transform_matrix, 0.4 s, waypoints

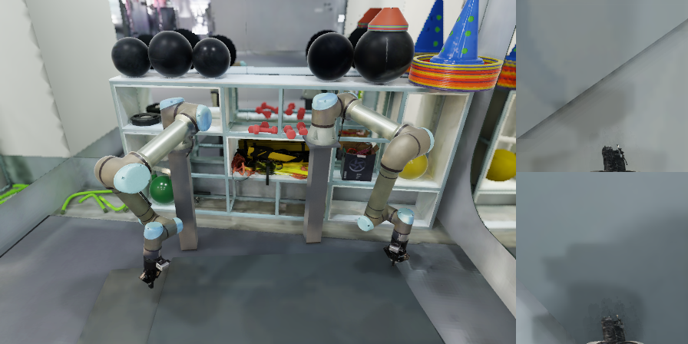R -321 -718 -808, 0 0 -100, 69 72 0, 0. L -378 501 -792, -12 17 -98, -79 58 20, 0. Camera -1486 89 349, 89 -8 -45, -9 -100 0
right matrix: -0.719 0.695 0.001 -0.321 0.695 0.719 -0.004 -0.718 -0.003 -0.003 -1.000 -0.808; gripper: 0.000
left matrix: -0.603 -0.789 -0.119 -0.378 -0.795 0.581 0.174 0.501 -0.069 0.199 -0.978 -0.792; gripper: 0.000

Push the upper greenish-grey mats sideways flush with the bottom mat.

right matrix: -0.953 0.304 0.000 -0.222 0.304 0.953 -0.004 -0.687 -0.002 -0.004 -1.000 -0.810
left matrix: -0.858 -0.505 -0.095 -0.307 -0.510 0.812 0.283 0.353 -0.066 0.291 -0.954 -0.788
